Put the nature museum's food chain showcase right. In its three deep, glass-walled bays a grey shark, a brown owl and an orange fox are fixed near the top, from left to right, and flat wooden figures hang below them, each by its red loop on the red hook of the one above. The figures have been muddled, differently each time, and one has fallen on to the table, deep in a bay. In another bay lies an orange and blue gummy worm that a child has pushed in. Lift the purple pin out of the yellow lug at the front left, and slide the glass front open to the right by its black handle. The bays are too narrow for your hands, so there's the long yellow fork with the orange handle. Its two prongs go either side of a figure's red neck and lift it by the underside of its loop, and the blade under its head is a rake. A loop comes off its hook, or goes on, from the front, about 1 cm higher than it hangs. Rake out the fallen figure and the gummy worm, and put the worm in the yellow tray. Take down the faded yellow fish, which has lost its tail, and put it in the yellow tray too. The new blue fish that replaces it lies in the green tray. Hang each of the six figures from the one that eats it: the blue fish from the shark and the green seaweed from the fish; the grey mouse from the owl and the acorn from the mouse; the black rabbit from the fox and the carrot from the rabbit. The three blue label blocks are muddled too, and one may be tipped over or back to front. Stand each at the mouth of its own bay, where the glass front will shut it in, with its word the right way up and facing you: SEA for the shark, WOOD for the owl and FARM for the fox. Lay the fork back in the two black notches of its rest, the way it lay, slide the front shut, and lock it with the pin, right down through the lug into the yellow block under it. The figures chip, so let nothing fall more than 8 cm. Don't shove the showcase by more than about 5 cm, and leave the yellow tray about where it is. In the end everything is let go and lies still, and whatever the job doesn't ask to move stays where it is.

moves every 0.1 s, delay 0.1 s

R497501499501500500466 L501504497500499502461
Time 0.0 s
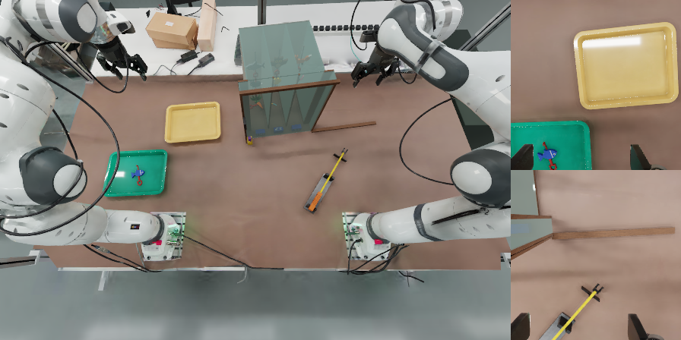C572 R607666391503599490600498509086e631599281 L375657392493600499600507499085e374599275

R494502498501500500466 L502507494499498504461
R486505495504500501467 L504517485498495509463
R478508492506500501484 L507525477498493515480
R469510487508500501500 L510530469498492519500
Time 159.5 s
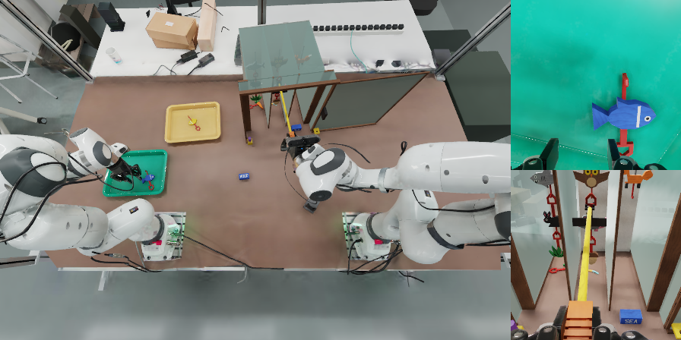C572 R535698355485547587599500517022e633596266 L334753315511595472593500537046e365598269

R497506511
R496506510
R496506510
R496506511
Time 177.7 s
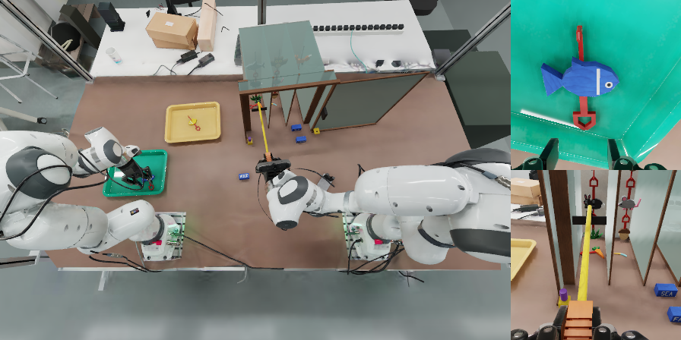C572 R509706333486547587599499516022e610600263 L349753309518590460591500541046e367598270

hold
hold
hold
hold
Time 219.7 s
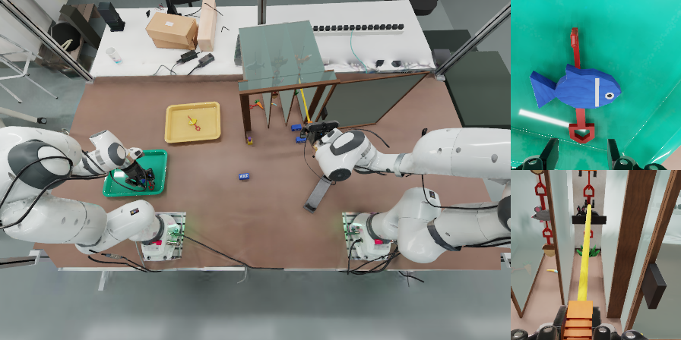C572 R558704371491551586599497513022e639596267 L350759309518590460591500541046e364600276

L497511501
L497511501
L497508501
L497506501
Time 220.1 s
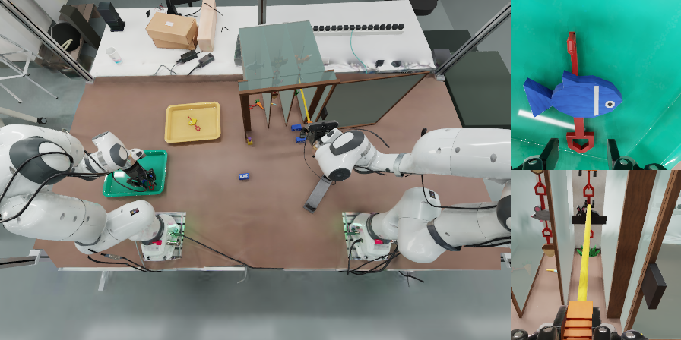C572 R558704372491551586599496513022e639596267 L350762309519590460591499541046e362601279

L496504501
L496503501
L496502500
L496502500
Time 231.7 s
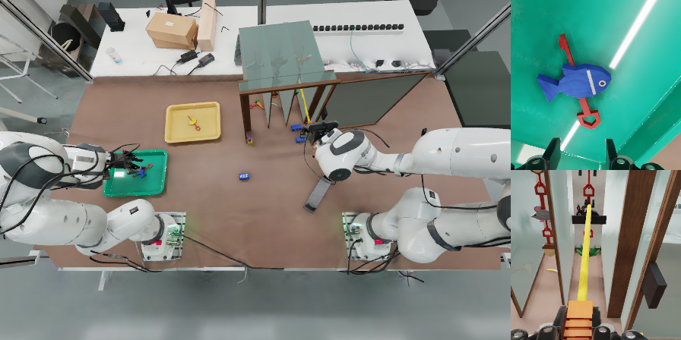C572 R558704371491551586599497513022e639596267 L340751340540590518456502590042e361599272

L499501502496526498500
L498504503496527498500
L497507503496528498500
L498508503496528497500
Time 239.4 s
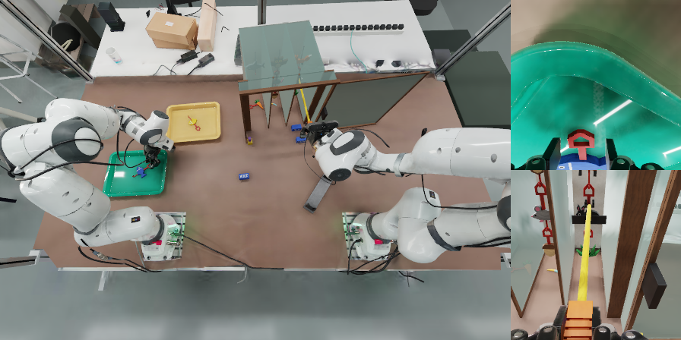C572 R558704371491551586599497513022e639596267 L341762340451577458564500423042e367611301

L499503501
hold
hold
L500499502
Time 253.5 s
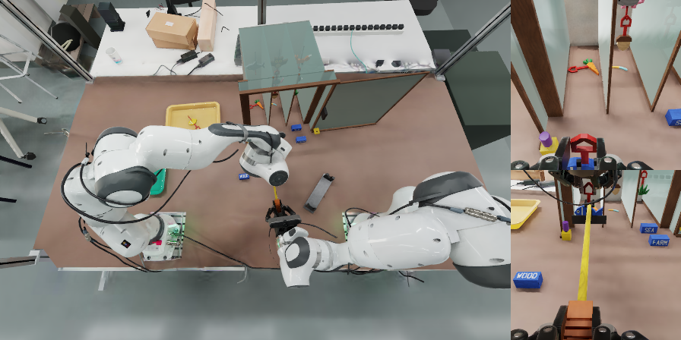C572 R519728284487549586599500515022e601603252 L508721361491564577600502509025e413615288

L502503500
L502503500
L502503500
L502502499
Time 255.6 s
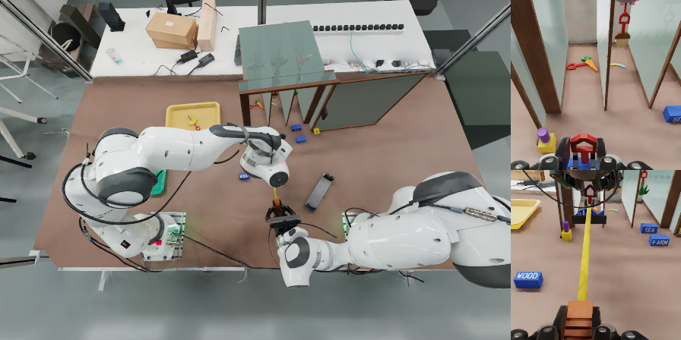C572 R519728284487549586599500515022e601603252 L509722359492564576600502509025e414615288

L500500491
L499500490500502501490
L499500492
L498500493
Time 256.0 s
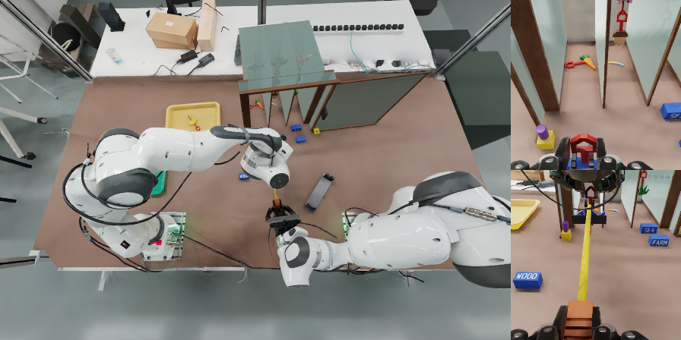C572 R519728284487549586599500515022e601603252 L510722358492564576600502508025e414615288

L498499495
L498498496
L497498496
L497498496
L497498496
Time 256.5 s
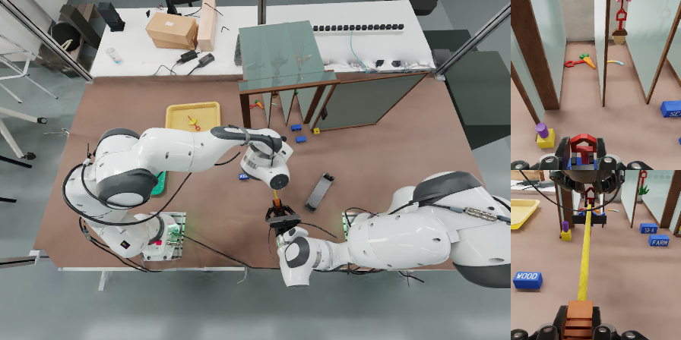C572 R519728284487549586599500515022e601603252 L510723357493565576600502508025e414615288

L497497498
L497496499
L497496501
L497495501
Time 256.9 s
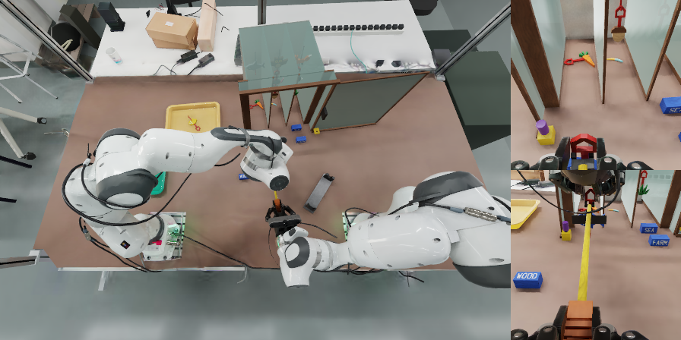C572 R519728284487549586599500515022e601603252 L510723356493565576600502507025e414615287

L497496502
L498497502
L498499502
hold
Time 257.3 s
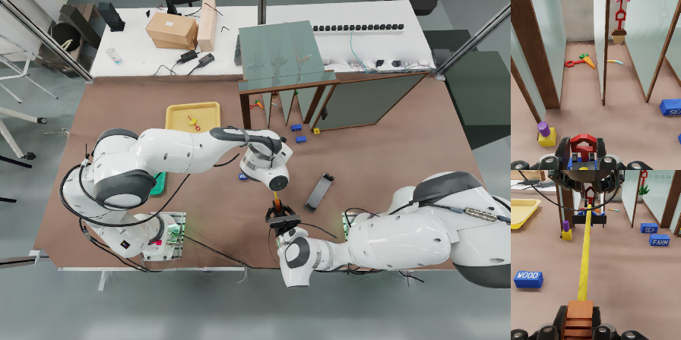C572 R519728284486549586599500516022e601603252 L509722356493564576600502507025e413615287

hold
hold
hold
hold
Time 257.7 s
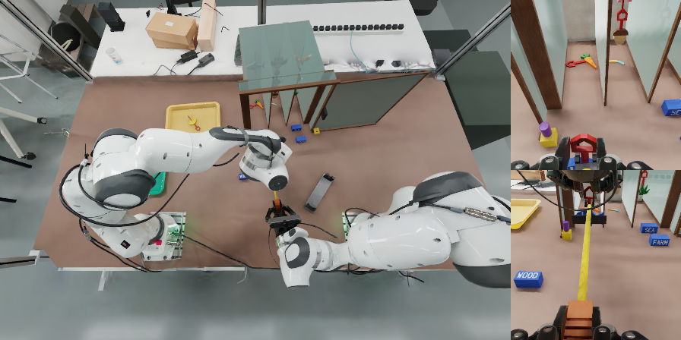C572 R519728284486549586599500516022e601603252 L509722356493564576600502507025e413614287

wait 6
L501502501
L501504501499500500490
L501508500
L501511500498499501490
L501511500
L502510500
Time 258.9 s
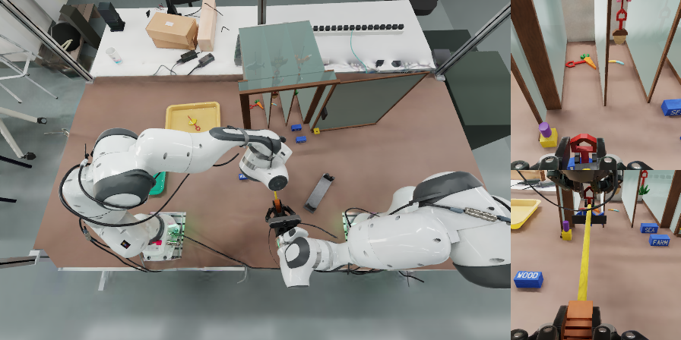C572 R519728284486549586599500516022e601603252 L509722356493564576600503507025e413615287

L502508501
L502506501
L503505501
L503505501
L503505501499499500522
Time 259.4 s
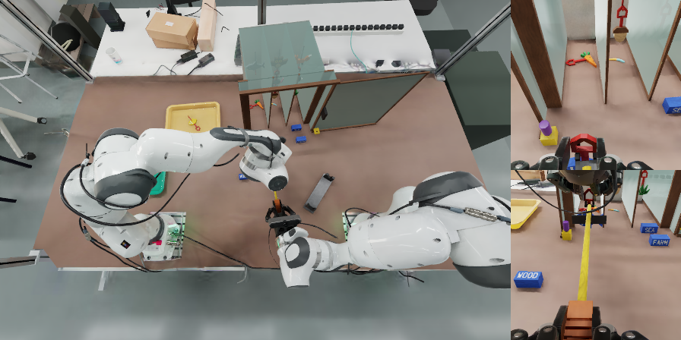C572 R519728284486549586599500516022e601603252 L508723356493565576600503507025e414615287

L502505501499500500522
L502505501499500500522
L501503501499500500514
hold
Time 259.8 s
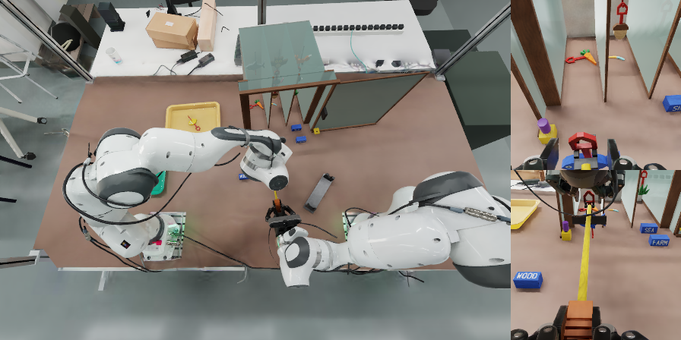C572 R519728284487549586599500515022e601603252 L509725356492565575600503508047e414616288

L500497501
L500497500
L499497500
L498498499
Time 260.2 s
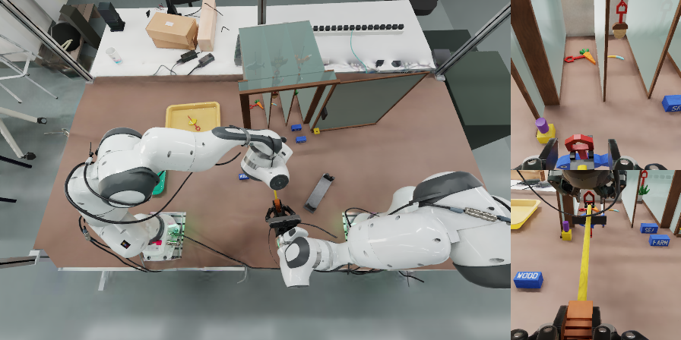C572 R519728284486549586599500516022e601603252 L509725357492566575600503508047e414616289

L498498499
L498498499
L498498499
L498496497
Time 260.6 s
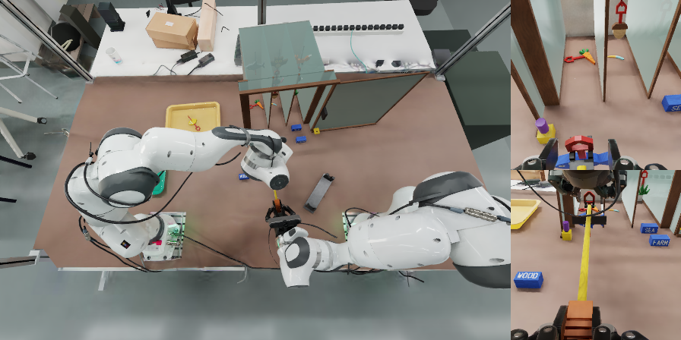C572 R519728284486549586599500516022e601603252 L509725357492566575600503507047e414616289

L499493495
L499486490
L499480484
L498473477
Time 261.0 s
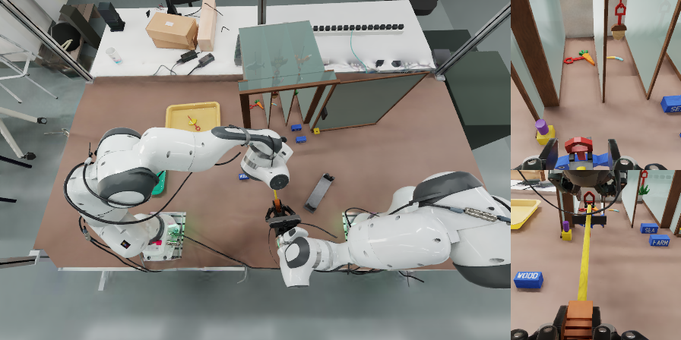C572 R519728284486549586599500516022e601603252 L510724356493566575600503507047e414615288

L496467471
L479471473
L462476476
L455484481502498502500
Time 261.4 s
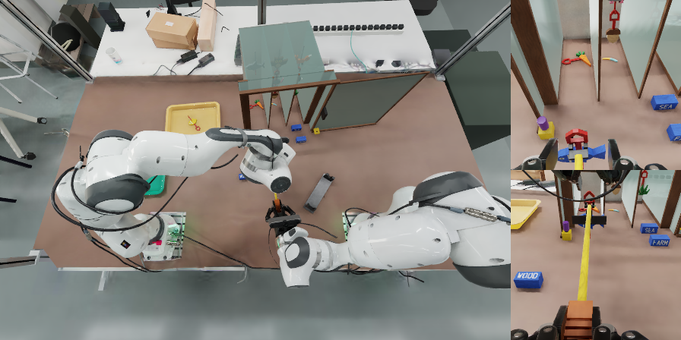C572 R519728284486549586599500516022e601603252 L511716351494566575600502506047e411612283

L448489485
L445493488
L442494489
L451495490
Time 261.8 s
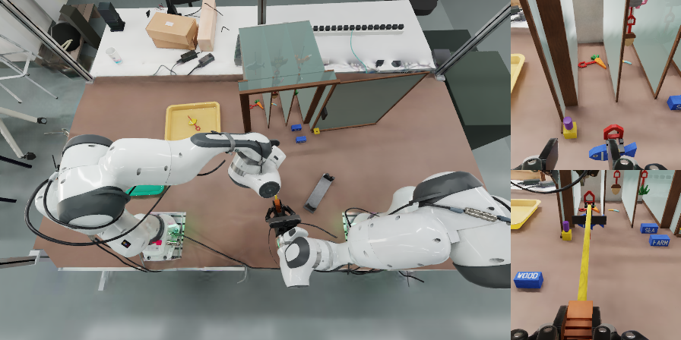C572 R519728284486549586599500516022e601603252 L499713347493565575600504506047e404605276

L450495492498499502500
L449496494497499503500
L446497497496500505500
L455497498497500504500
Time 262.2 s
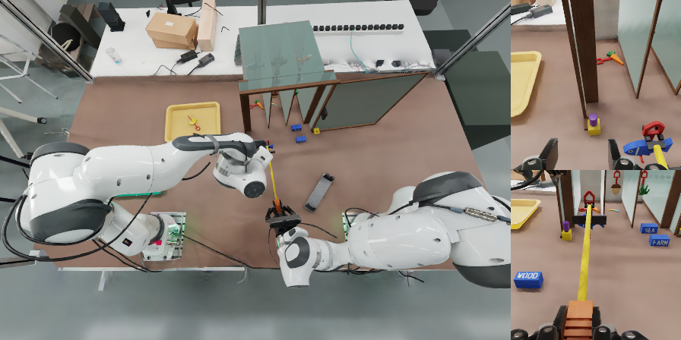C572 R519728284486549586599500516022e601603252 L484713346491568573600507506047e396601268

L454499501495500505500
L453501502494501507500
L449502505492501509500
L457501504493501507500
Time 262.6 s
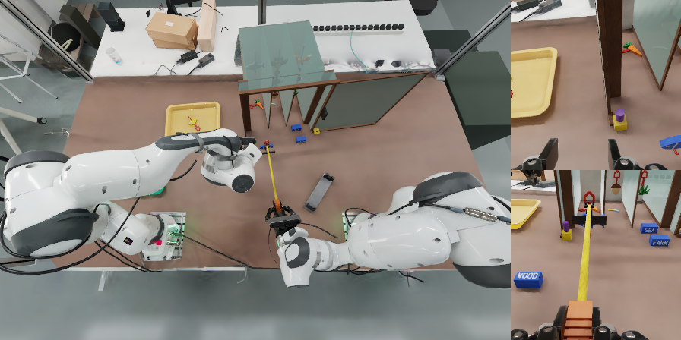C572 R519728284486549586599500516022e601603252 L472714348486571569599515504047e391599263

L457501505493501507500
L455502504492502508500
L451504504491503509500
L458503503492502506500
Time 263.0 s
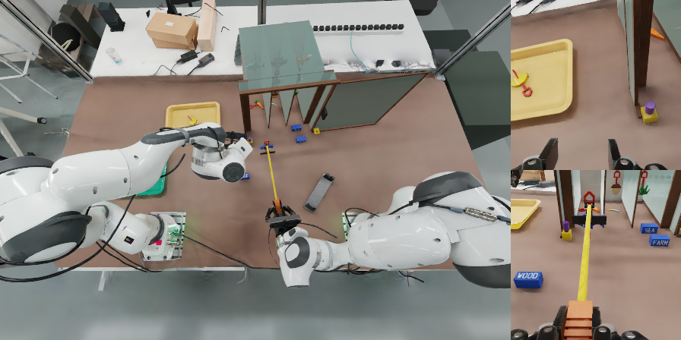C572 R519728284486549586599500516022e601603252 L459716351481576562597524500047e387598260

L457503504492502506500
L456503504491503506500
L452504504489504507500
L460502503491503505500
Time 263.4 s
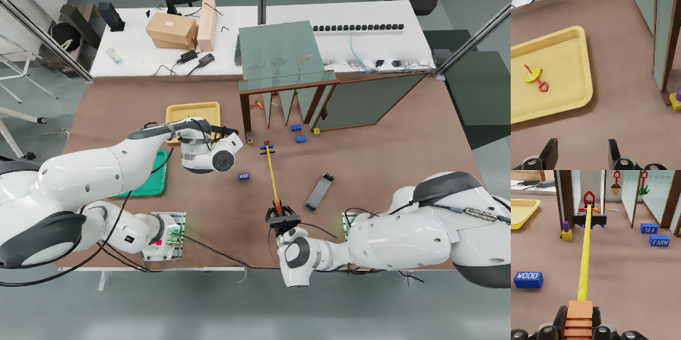C572 R519728284486549586599500516022e601603252 L449717353478580556595530495047e385597258

R500499501 L459503504491503505500
R499497502 L458504504490504505500
R499495503 L454506505488505505500
R499495503 L463505504490504504500
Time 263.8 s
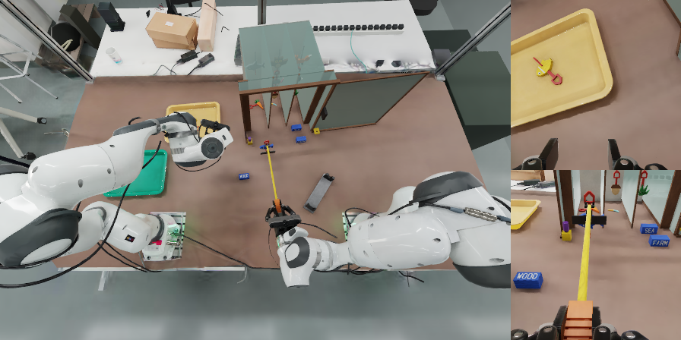C572 R519727284487549586599500515022e601603252 L435720356475585547592535486047e382597257

R498489506 L463506506489505503500
R497483508 L462507507488506503500
R496479511 L460508508486507503500
R495469516 L458511512485508502500
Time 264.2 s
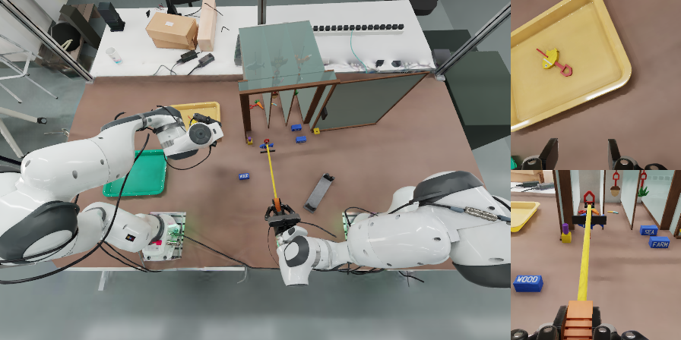C572 R518726286487549586599501515022e603603252 L424721360474589537590537475047e380596258

R495461520 L459514516484509501500
R496461520 L467514515485508501500
R497457522 L474517519485508500500
R497456523 L481519523485509499500
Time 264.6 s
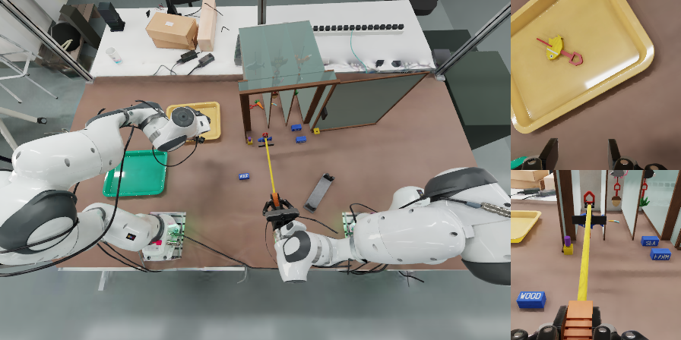C572 R516718290487548587599500514022e607601254 L412723364476593527587534463047e378597261

R496456523 L484520526485509498500
R496457526 L485524532485511497500
R495459528497499500490 L486526538484513496500
R495468523497499500490 L491523533487511496500
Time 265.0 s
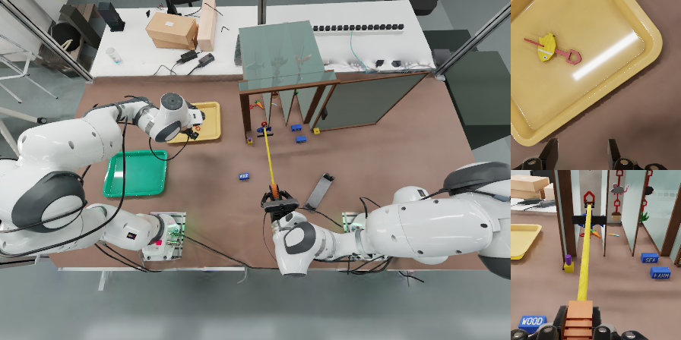C572 R514706298488547587599500514022e614599255 L406727371481597517582525449047e379598269

R496480524497498500490 L495524537488511495500
R495489525497498499490 L498525538488512494500
R496495524497497499490 L500523536489511494500
R495497525498498499490 L500524537490511494500
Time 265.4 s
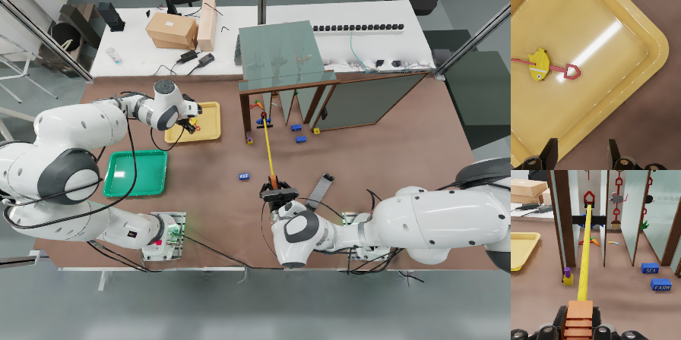C572 R513700306488548587599500513022e618598257 L403732383490599508574513434047e381602282

R495497523498498500490 L502523534491511494500
R495497520498498500490 L504521531492510493500
R494497516498497499490 L505519525493509494500
R494498512498497499490 L506515517494506495500
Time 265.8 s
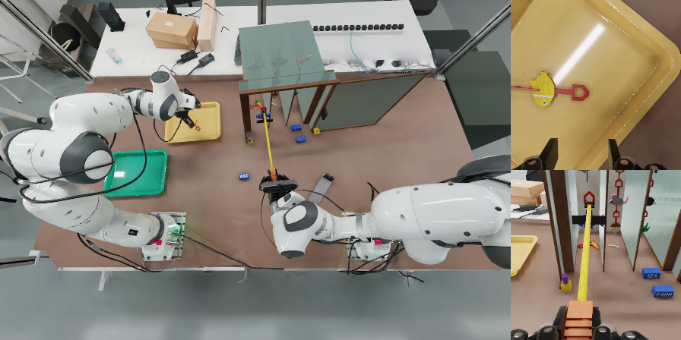C572 R513700312488548587599501513022e618598258 L402737392497600505568506427047e382606292

R494498512498497499490 L507511508495503497500
R494498512498498500490 L508507501495501498500
R494498512498498500490 L508505497495500499500
R493498512498498500490 L507504496496500499500
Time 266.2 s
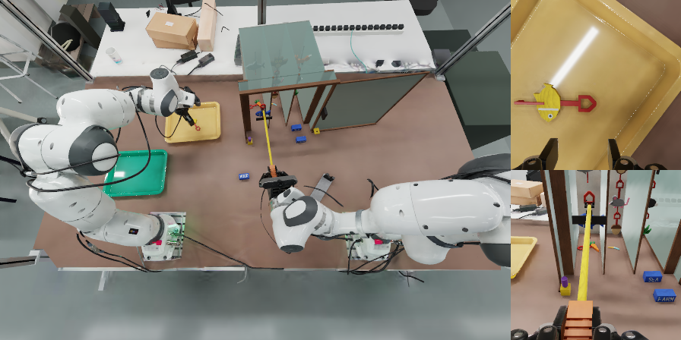C572 R513699316488548587599500513022e618598259 L401739397499600504565503424047e382608297

R493499512498498499490 L506505496496500499500
R493499511498498499490 L505506495496500499500
R493500511498497499490 L504505496497499499500
R492500509498497499490 L503504499
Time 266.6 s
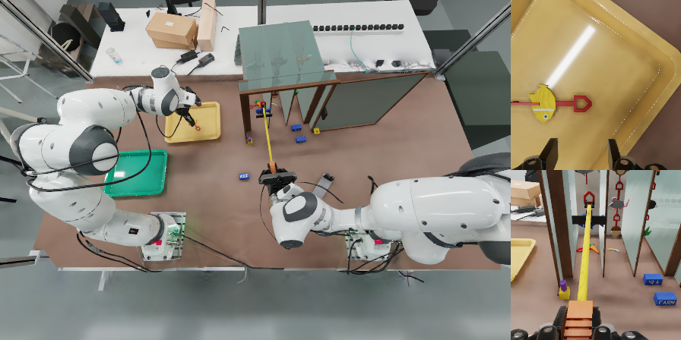C572 R512699319488548587599501513022e618598260 L403739396500600501564501424047e382609297

R493501506498498499490 L501503500
R493501504
R493501502498498500490
R493501502498498499490
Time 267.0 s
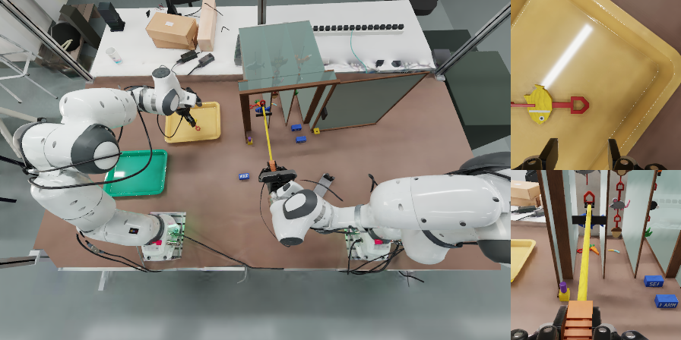C572 R512699320488548587599500513022e618598260 L403740396500600500565500424047e382609298

R493501502498498499490
R494501502
R496501501
R498502500
